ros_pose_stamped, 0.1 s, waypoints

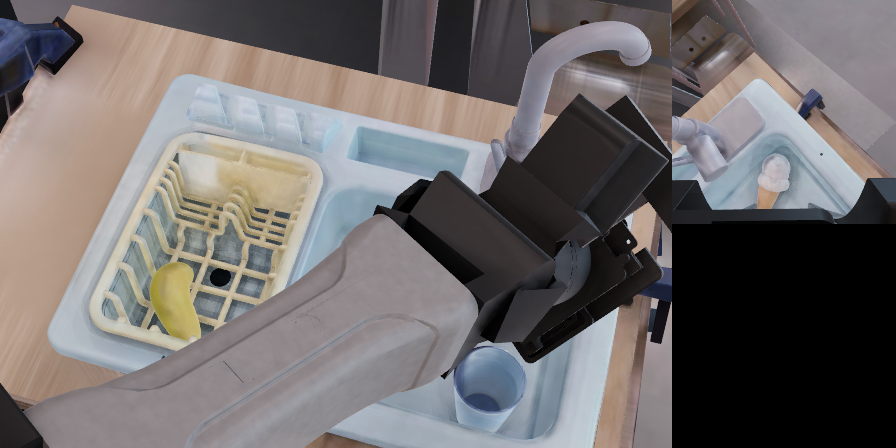R 392 -207 119, 58 -25 -78, -63 -75 -23, 45. Camera 35 -179 748, 50 15 -85, 29 -96 0
pose: {position: {x: 0.3916, y: -0.2073, z: 0.1189}, orientation: {x: 0.873, y: -0.356, z: 0.334, w: 0.005}}
gripper: {position: 0.0449}

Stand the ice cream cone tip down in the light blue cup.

pose: {position: {x: 0.4058, y: -0.2010, z: 0.1092}, orientation: {x: 0.867, y: -0.352, z: 0.354, w: -0.013}}
gripper: {position: 0.0451}
